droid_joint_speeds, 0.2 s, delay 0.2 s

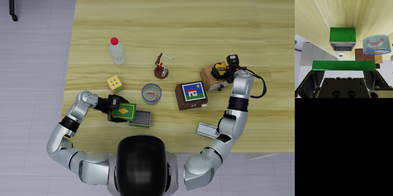R joints -61 -53 15 41 19 63 39, 421 -296 145, 69 12 -71, -19 98 -2, 79. L joints -28 55 -28 -8 -28 19 -75, 237 90 91, -6 -82 -56, 100 -7 0, 71. Camera -32 7 975, 35 0 -94, 4 -100 2

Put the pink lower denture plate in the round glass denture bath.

[0.02, 0.00, 0.00, -0.01, 0.01, -0.01, 0.00, 0.01, -0.07, 0.11, -0.15, 0.01, -0.13, -0.08, 0.10, 0.31]
